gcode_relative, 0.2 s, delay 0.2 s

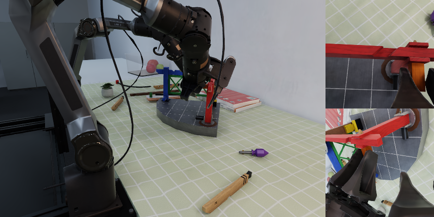R 302 -188 182, 43 59 -69, -64 -34 -69, 29. L 381 -114 171, 46 -44 -77, -68 -74 1, 21. Camera -46 -676 337, 42 84 -34, 89 -45 0

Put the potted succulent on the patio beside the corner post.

T1 G91 G1 X0.0 Y0.0 Z0.0 A0.0 B0.0 C0.0 S30.1
T2 G91 G1 X-3.1 Y2.6 Z4.7 A0.0 B-0.2 C0.0 S81.5
